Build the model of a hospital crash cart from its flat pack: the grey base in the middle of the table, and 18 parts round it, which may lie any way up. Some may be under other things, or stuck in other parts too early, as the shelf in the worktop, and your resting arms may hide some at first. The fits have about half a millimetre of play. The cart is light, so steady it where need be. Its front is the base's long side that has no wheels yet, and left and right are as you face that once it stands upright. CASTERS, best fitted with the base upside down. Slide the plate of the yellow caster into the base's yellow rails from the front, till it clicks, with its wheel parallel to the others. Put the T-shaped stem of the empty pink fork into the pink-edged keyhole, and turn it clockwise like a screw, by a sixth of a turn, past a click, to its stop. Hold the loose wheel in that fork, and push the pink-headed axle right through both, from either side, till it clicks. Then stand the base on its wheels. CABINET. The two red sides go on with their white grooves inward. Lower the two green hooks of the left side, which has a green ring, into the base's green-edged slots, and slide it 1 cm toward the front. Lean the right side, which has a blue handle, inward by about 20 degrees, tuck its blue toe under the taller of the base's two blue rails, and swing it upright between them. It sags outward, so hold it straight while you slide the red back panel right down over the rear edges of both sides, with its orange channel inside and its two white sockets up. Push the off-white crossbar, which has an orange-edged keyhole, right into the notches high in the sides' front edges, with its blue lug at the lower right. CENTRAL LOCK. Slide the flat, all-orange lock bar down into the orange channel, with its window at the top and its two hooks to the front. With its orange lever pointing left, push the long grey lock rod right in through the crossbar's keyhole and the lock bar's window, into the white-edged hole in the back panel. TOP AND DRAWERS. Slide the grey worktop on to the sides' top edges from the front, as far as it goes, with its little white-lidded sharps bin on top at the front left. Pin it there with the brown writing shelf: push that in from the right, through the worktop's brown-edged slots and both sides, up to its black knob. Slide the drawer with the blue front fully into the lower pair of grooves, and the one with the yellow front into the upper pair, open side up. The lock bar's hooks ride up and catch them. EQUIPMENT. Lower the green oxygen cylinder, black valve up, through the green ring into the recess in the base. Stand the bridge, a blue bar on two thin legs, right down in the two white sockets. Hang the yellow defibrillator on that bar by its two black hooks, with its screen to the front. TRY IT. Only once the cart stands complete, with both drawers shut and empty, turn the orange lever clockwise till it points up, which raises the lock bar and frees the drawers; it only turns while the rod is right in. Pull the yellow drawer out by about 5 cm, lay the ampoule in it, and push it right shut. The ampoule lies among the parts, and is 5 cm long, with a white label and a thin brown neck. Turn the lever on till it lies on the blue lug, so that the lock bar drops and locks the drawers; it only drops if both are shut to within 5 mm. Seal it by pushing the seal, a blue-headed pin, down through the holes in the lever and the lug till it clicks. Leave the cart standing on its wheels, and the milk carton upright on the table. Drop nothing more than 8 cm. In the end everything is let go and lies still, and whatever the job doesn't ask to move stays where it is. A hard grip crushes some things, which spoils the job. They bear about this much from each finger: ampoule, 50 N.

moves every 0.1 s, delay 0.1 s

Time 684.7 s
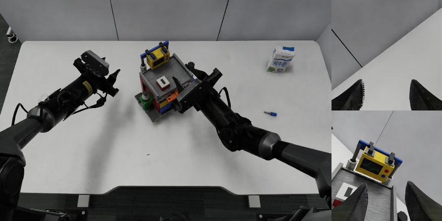C564 R509646351447514584570452553040 L457663369537545581577533446048

R509498486513498488500 L520523474493513492500
R508500486514498487500 L520522471491513492500
R507500487512498489500 L517520473491511492500
R506503488512498488500 L518521470490512492500
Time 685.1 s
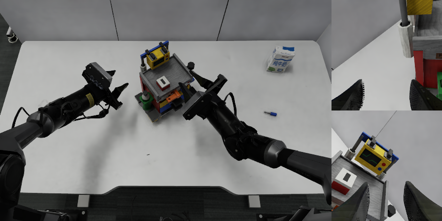C564 R513647346447511584561435546037 L464669359554547570570522432048

R505505488513498486500 L519522467489512492500
R504505490511498488500 L516520470489511493500
R502509491511498486500 L522523479490509494500
R501514492511498485500 L528526488491508494500
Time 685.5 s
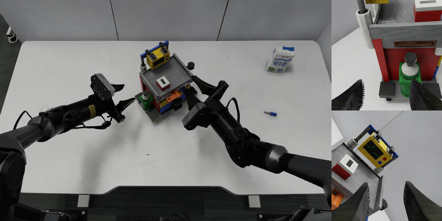C564 R515649343447509585549422539037 L470674350566548558561510422048

R500515493509498487500 L525523493493506496500
R499521494509498484500 L516514497496503497500
R498525495510497482500 L507504502
R498531495511497479500 L502501504
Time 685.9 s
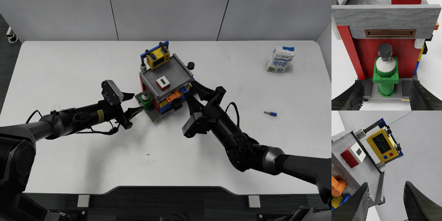C564 R515654342447509584536412532037 L477681346571550550557501418048

R498534494512496478500 L501500503
R498532494511496479500 L501501503
R498528494510496481500 L501501503
R499522494508497484500 L501500503
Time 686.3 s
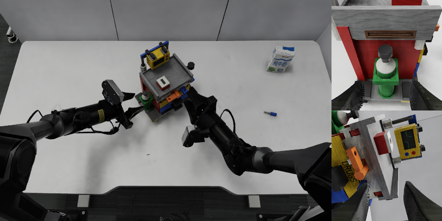C564 R514665341446512583512403522037 L477681346571550550557501418048

R498517498506497489500
R496512501504498492500
R495509503503498494500
R495507504503499496500
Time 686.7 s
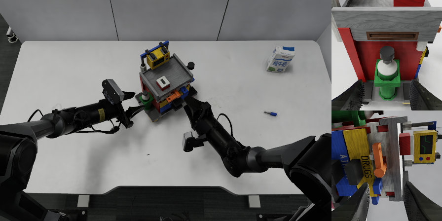C564 R514671341446515583498401517037 L477681347571549550557501418048

R494505505503499497500
R495504506503499497500
R495504506503499497500
R496502504503499497500
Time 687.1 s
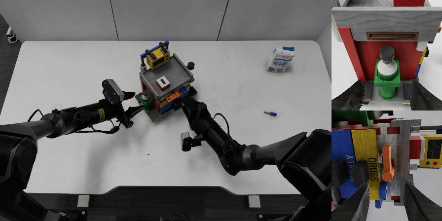C564 R512674342445516582493401515037 L477681347571549550557501418048

R498500503
R500498502
R500498502
R500498502
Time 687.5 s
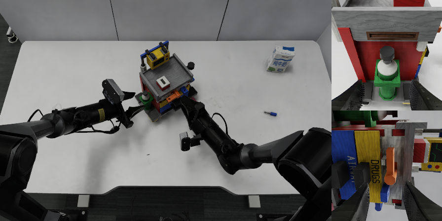C564 R512674343445517582491401514037 L477681347571549550557501418048

R500498502
R500498501
hold
hold
hold
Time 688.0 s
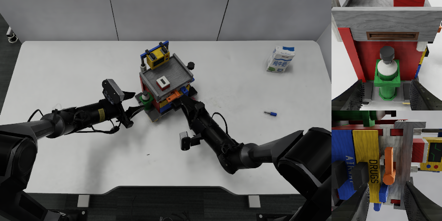C564 R512674343445516582491401513037 L477681347571549550557501418048

hold
R497500505 L507505504
R494500508 L512508508
R494501508 L512508509
R495503506 L510508509
R497505504 L508508508
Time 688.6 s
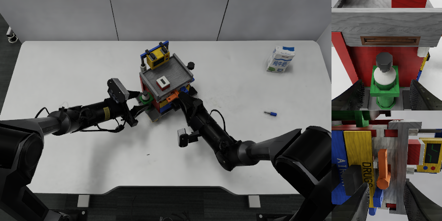C564 R510673345445513582492401511037 L481682349572548549556500417048

R498506503 L507508508499500501500
R498506503 L505508507
R498505502 L504507506
R498505501 L503506503
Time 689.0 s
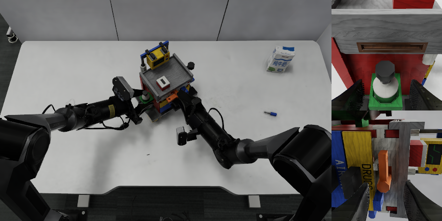C564 R509673347445514582492401511037 L484684351573548549556500417048

R498505503 L501505502
R497505505 L499504501
R497505504 L497503501
R498505502 L497503501
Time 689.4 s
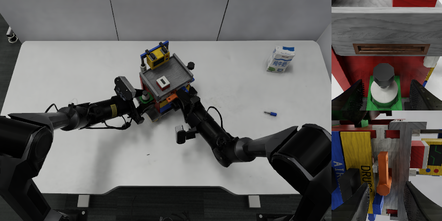C564 R508673348445514582492401511037 L485685352573548549556500417048

R499505500 L497503501
R499504500 L498502501
R500504500 L498501501
R500504499 L499501500
